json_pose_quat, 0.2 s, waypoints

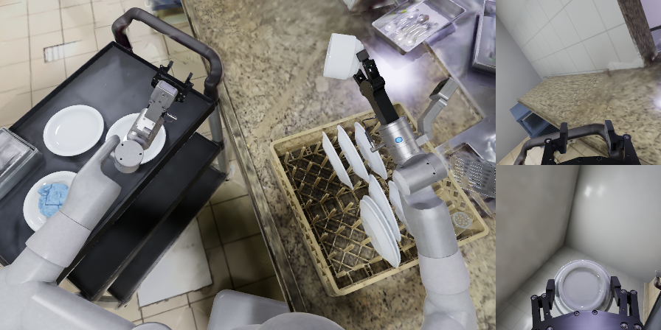R 616 -40 521, 67 63 39, 50 0 -87, 71. L 625 372 376, 99 -15 2, -13 -89 -43, 48. Camera 121 80 1026, 41 9 -91, 22 -98 0
{"right": {"position": [0.616, -0.040, 0.521], "rotation": [0.695, -0.539, 0.127, -0.458], "gripper": 0.071}, "left": {"position": [0.625, 0.372, 0.376], "rotation": [0.106, -0.669, 0.207, -0.706], "gripper": 0.048}}

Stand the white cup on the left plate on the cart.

{"right": {"rotation": [0.690, -0.544, 0.125, -0.460], "gripper": 0.030}, "left": {"position": [0.631, 0.343, 0.416], "rotation": [0.014, -0.654, 0.151, -0.741]}}
